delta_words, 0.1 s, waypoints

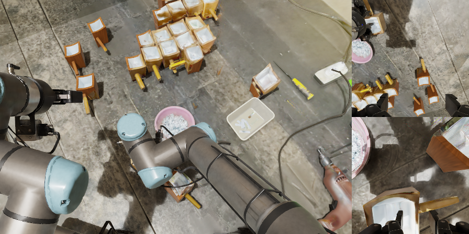R -99 919 280, 0 100 0, 8 0 -100, 44. L -286 581 345, -1 87 50, -100 0 -2, 88. Camera 1024, 2 89 45, 100 -2 0

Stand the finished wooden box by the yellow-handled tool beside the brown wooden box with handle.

R up 30 tipaway 0 close 1
